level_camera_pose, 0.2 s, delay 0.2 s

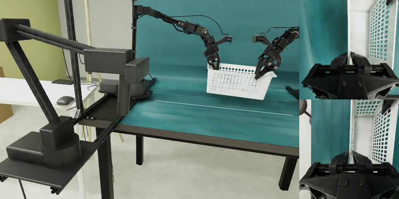R 489 223 933, -47 87 11, 22 0 98, 6. L 361 236 1100, 43 90 -9, -25 2 -97, 2. Camera 398, 0 35 94, 100 -1 0
R622556483453587511522500598006 L590559525543590491475502403002

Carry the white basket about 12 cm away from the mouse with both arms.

R626558497453588510522500598000 L594561538543590489476499403000
